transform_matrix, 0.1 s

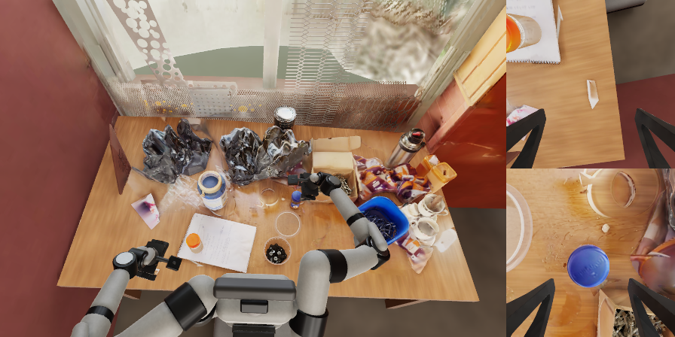R 494 -200 151, 1 34 -94, 100 0 1, 73. L 142 363 236, 0 0 -100, -98 21 0, 88. Camera -97 -5 1335, 51 2 -86, 3 -100 -1
right matrix: -0.008 1.000 0.008 0.494 0.940 0.005 0.340 -0.200 0.340 0.010 -0.940 0.151; gripper: 0.073
left matrix: -0.212 -0.977 -0.002 0.142 -0.977 0.212 -0.002 0.363 0.002 0.002 -1.000 0.236; gripper: 0.088

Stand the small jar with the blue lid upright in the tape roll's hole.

right matrix: -0.006 1.000 0.007 0.493 0.940 0.003 0.341 -0.197 0.341 0.008 -0.940 0.145; gripper: 0.074
left matrix: -0.212 -0.977 -0.002 0.141 -0.977 0.212 -0.002 0.363 0.003 0.002 -1.000 0.236; gripper: 0.090
